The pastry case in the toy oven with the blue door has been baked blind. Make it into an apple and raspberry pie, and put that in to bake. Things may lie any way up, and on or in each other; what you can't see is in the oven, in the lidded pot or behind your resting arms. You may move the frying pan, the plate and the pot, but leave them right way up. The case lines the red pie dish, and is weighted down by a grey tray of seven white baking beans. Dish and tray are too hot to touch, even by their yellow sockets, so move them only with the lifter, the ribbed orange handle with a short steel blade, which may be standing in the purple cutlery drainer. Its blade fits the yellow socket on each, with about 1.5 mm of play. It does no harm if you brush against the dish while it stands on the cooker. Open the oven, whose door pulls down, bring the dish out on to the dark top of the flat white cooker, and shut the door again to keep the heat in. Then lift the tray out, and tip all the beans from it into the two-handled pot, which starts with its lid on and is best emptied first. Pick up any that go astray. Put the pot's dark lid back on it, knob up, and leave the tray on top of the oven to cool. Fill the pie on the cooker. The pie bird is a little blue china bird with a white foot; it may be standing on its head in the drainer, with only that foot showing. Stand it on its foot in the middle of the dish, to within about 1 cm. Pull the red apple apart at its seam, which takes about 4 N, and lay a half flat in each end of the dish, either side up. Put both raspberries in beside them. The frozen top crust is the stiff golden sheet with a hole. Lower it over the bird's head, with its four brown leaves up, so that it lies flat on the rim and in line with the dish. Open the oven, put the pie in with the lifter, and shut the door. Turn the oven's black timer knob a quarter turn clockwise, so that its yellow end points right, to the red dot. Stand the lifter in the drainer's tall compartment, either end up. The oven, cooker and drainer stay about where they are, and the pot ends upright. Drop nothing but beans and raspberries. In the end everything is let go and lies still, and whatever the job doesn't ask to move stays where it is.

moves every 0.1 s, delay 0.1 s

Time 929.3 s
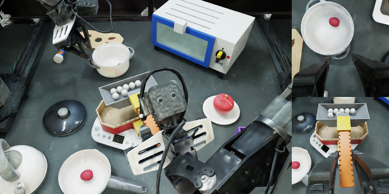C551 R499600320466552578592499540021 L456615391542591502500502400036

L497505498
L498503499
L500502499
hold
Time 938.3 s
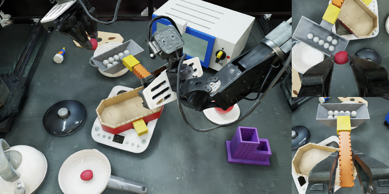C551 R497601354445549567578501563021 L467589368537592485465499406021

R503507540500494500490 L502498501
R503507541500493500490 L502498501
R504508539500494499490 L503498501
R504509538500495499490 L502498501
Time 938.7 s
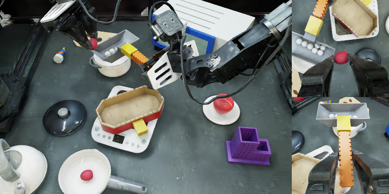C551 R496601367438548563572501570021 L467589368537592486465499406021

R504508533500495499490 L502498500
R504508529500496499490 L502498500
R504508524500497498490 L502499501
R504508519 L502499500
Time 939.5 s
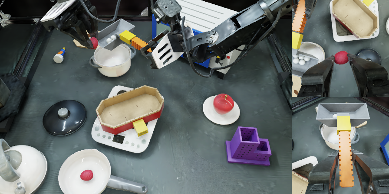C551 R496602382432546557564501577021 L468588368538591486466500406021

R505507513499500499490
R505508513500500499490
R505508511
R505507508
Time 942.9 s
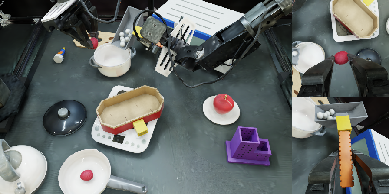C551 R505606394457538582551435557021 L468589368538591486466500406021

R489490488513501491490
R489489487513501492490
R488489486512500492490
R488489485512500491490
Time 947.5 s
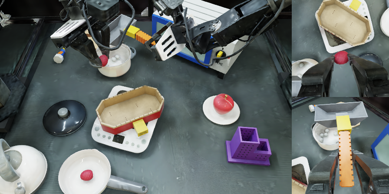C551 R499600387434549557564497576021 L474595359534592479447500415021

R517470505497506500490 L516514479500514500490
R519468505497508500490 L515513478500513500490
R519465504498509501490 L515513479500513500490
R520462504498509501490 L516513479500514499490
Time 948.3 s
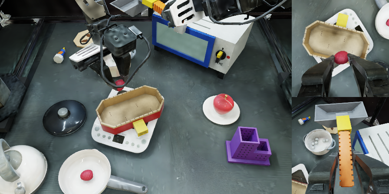C551 R511580391445550567577500563021 L484604346526592470425500434021

R517477502499507500490 L510508484500510500490
R521482503498509500490 L508507487500508500490
R527483504498512499490 L509507488500508499490
R529483504499512499490 L508507488500508500490
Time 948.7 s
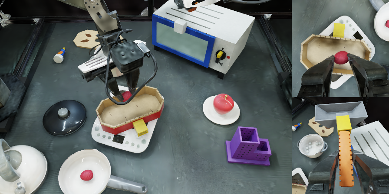C551 R520571392454551573585501553021 L488608341522592467417500444021

R532495505499513499490 L505503490499506499490
R535506506499515499490 L502500494499503500490
R531512505499513498490 L501498498
R527521504499511497490 L500498499
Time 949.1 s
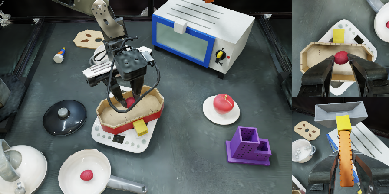C551 R531568395468552579593502536021 L489610339520592466414499449021

R523526503499509497490 L500498499
R521528502499508497490 L500498499
R517524502499506497490
R514521502499504497490
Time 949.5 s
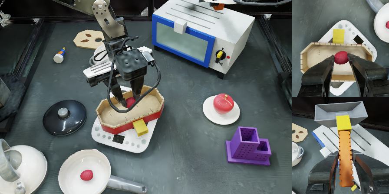C551 R539574397478553582597503524021 L490610338520592465414499449021

R509516501499502497490
R507515500499502497490
R506514501500502497490
R506515501500502497490
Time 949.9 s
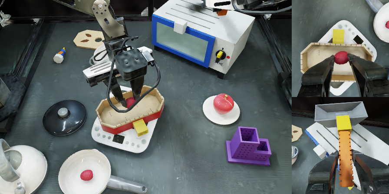C551 R542578397481554582598503520021 L489610338519592465414499449021

R506516501500501496490
R506516502500501496490
R506516502500501496490
R504515501500501496490
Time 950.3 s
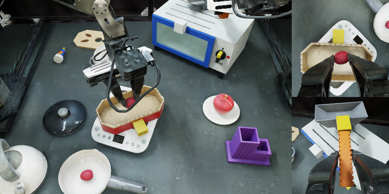C551 R544580397483554582598504518021 L490610338519592465414499449021

R502512501500500496490
R501510501500500496490
R501510500500499496490
R502510501500499496490
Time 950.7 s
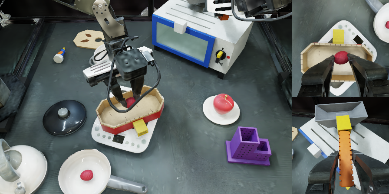C551 R544581397484554582598504517021 L490610338520592465414499449021

R502510501500499496490
R501507501
R501503501
hold
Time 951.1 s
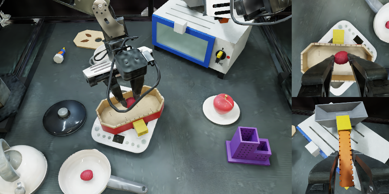C551 R544583397484555582598502518021 L490609338520592465414499449021

hold
hold
hold
hold
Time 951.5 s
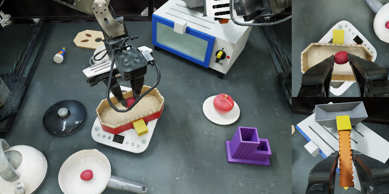C551 R544583397485555582598501518021 L490609338520592465414499449021

hold
R499505499501502501490 L498508499
R498510499503504502490 L497515496
R497513498504505502490 L494524495
R497513497504505502490 L491531494
R498510496501501501490 L491531495
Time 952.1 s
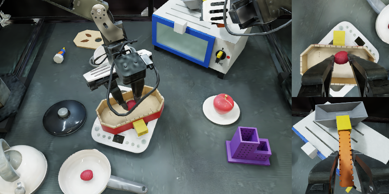C551 R544587398489552585599502512021 L490612337522591465414501449021

R500507496499497499490 L492528497
R501504497497495498490 L494525499
R502501498496494498490 L494523499
R502499498497496500490 L494518499
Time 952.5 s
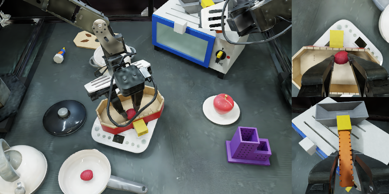C551 R544590397487553584599499515021 L489619336522591465414501449021

R502498499 L494513499
R501499499 L494510500
R501498499 L494509499
R502498499 L494509499
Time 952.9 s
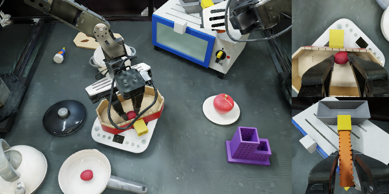C551 R544590397485554583598499518021 L489621336522591465414501449021

R502498499 L494509500
L495506500501501502514
L497504500500500501509
L498503500500500501505
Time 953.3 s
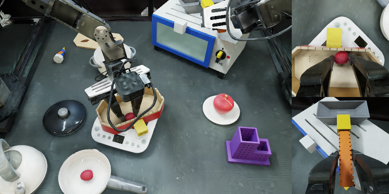C551 R544590397485555582598500518021 L488622336520592466414500449027

hold
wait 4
R500500497
R501500494
R501500492 L500489500
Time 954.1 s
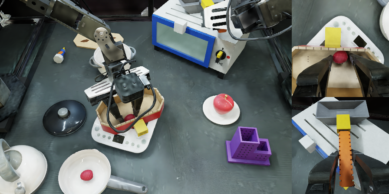C551 R545590396486555582598500518021 L488623336520592465414499449029

R501500491 L500479500
R500500493 L501465501
R500500497 L501454501501500497500
L502463501501500497500
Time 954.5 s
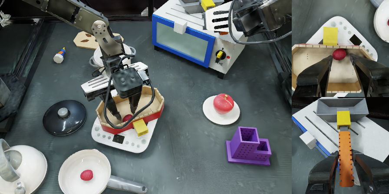C551 R545590394486555582598499518021 L486617336517592466414497449029

L489474504504502497500
L475482507507504498500
L467484508508505499500
L464491509509505500516
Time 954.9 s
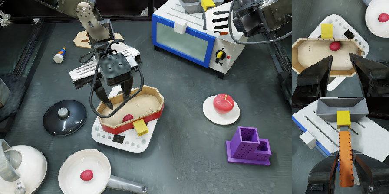C551 R545590394486555582598499518021 L481609338518594470412502452029

L461497510510506501516
L459502511510506502510
L459505510510506502500
L460509511510506503500
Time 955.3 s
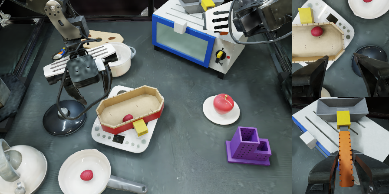C551 R545590394486555582598500518021 L467608342515597480409505459044

L460511510510507504500
L462513511509507505500
L468513509508506505500
L474512507507504505500
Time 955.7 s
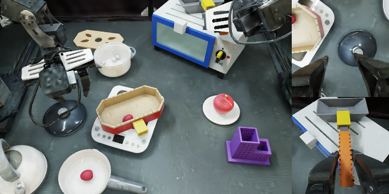C551 R545590394486555582598500518021 L454612345509599490405505468044

L478510506506503504500
L482509505504503503500
L489506504503502502500
L491505503502502502500
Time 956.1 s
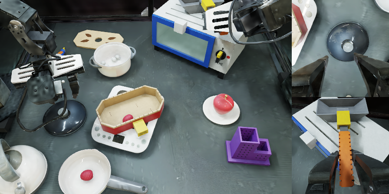C551 R545590394486555582598500518021 L446615347504600495404503472044

L492505502502502502500
L491505502502502502500
L492505502503502502500
L491506503503501502500
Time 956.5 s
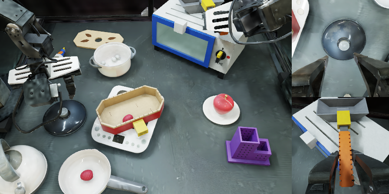C551 R545590394485555582598500518021 L444616348502600497403502474044

L492506502502501502500
L494504502
L497503502
hold
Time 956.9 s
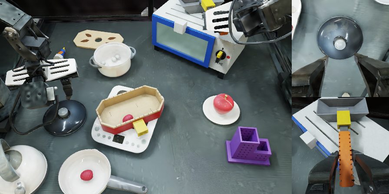C551 R545590394485555582598500518021 L442618348501600499403501475044

L499502501
hold
R501500495 L500510498501500501500
R502500489 L501519495
R503500483 L501525495
R504500480 L501526496
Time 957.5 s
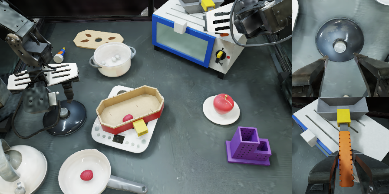C551 R545590392485555582598500518021 L442622347500600500403500476044

R499503473500498498490 L501523498
R495506466500495496490 L499521499
R493506471500495496490 L499514500
R488508471502495496490 L499507500
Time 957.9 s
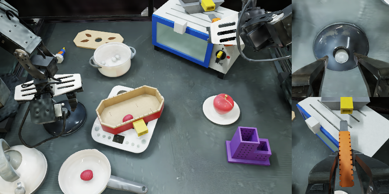C551 R545591382483555582598498522021 L442629347500600500403500476044

R484511470503495495490 L499503500
R480513465503493494490 L499502500
R485510473502495495490 L499502500
R486510474502496496490 L499502500
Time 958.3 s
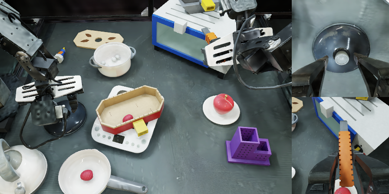C551 R540594372480554582595491529021 L442630347500600500403500476044

R484512471502496496490
R481513465503495496490
R486510473502496497490
R486510474502497498490
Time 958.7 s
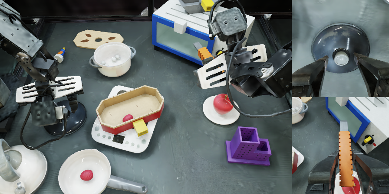C551 R535598362478552582593486534021 L442630347500600500403500475044

R484511470501497498490
R481512465502497498490
R486509473501497499490
R487509473 L500500500501501500468
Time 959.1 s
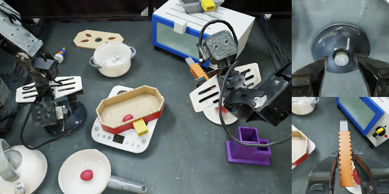C551 R530602351476551582591483538021 L442630347500600500403500476044

R485511471501499500490 L499500500501501500468
R483513466501498500490 L500499499500500500480
R487510472 L500500500500500500487
R487510472 L500500500500500500487
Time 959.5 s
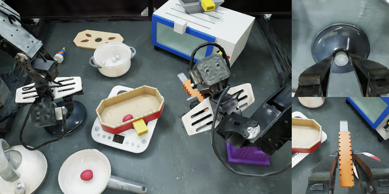C551 R525606341473551582590482540021 L442630347500600501403500476026

R485512470499500501490 L500500500500500500487
R483513466
R488509473499499502490
R488509473
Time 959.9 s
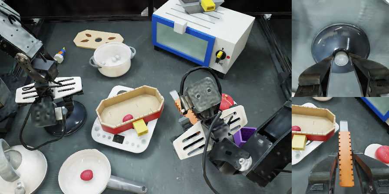C551 R520610331472551582590483541021 L442630346500600501403500476026

R485510470498500503490
R483512465498500504490
R487509473498500503490
R488509473497500503490
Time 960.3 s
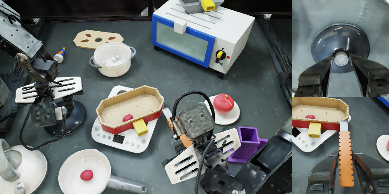C551 R515615321470551581590486542021 L442630346500600501403500476026

R485510469496501504490
R483512465496500504490
R488508473497500503490
R485508474496500504490 L500491500
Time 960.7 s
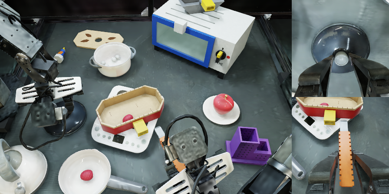C551 R511619311468552579590491542021 L442630347500600501403500476026

R479511473494501505490 L501482500
R482509478495501505490 L502482500
R488503494497501503490 L509477509499497499490
R490498508 L515472518499493498490
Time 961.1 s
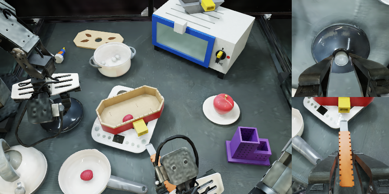C551 R505624304466555577591496542021 L441627347498600501403498476026

R491496513 L516472521500492498490
R493494513 L518475526500491498490
R495492510 L520477529500490498490
R496490505 L521477533500488498490
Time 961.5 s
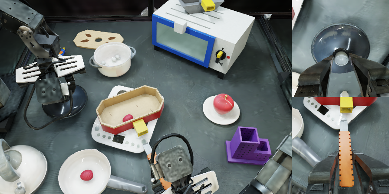C551 R504625306466555576590496543021 L444619355498600501406498466026

R497490503 L523478534500488498490
R497489502 L522480536500488498490
R497491503 L521482536500488498490
R498493502 L522484537500488498490
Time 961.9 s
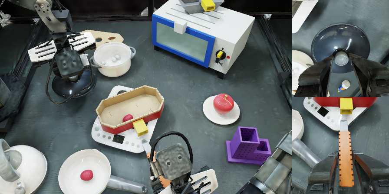C551 R503624306466555576591497542021 L450613367498600501412499452026

R499496501 L522485537500488499490
R499498500 L522485537500488498490
L523487538500488498490
L523488539500487498490
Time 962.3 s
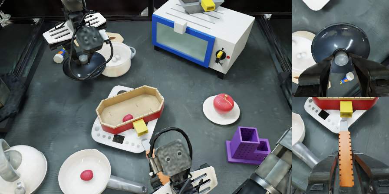C551 R503623307466555576591498542021 L456609379498600500420499440026

L523489538500487498490
L521491536500488497490
L518493532500490498490
L516494528501491498490
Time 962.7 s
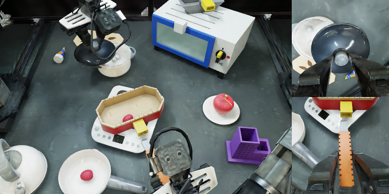C551 R503623307466555576591498542021 L462608391498600499430498429026

L514494523501492498490
L513493519501494497490
L510493514501496497490
L508493513501496498490
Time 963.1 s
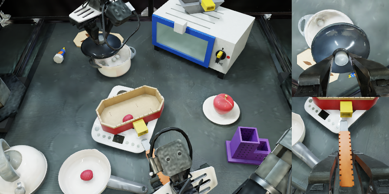C551 R503623307466555576591498542021 L465608398498600499436498423026

L508493511501496498490
L508493512501497498490
L508494512501497497490
L508494512501497498490
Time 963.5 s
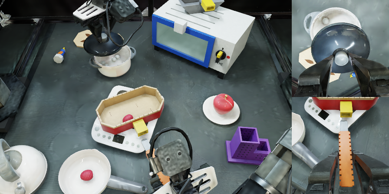C551 R503623307466555576591498542021 L467608400498600499438498421026

L508494511501497498490
L506494508501498498490
L505492507501498497490
L504492505501499497490
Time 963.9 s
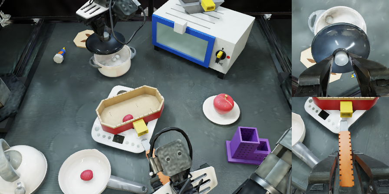C551 R503623307466555576591498542021 L468609402498600499440498420026

L504493505
L505492504
L504492505501499497490
L503493503
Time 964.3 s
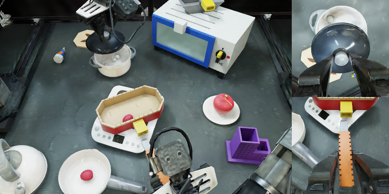C551 R503623307466555576591498542021 L468608403498600499441498420026

L503495502
L502495501
L501497500
L501498500
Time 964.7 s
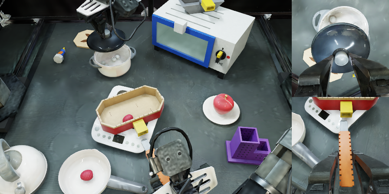C551 R503623307466555576591498542021 L469607404500600500441500419026

hold
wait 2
R500500504 L503505494499500498490
R501500507499501500490 L506510488497500496490
R501501510 L507515483496501496490
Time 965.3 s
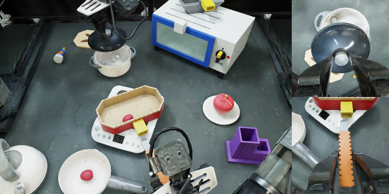C551 R503623307466555576591498542021 L470607403502600499442501419026

R502501513498502500490 L507517481496501496490
R502502510 L504518484497502498490
R502502507 L501519489
R503503505 L498519493
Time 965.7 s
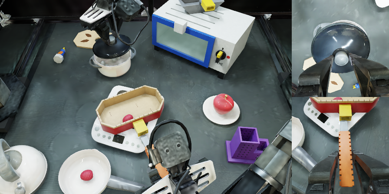C551 R502622309466557575591500542021 L473611399508600497442502419026

R503504504 L497520495
R502503503 L496516495
R502502503 L497512495
R502502503 L496510495
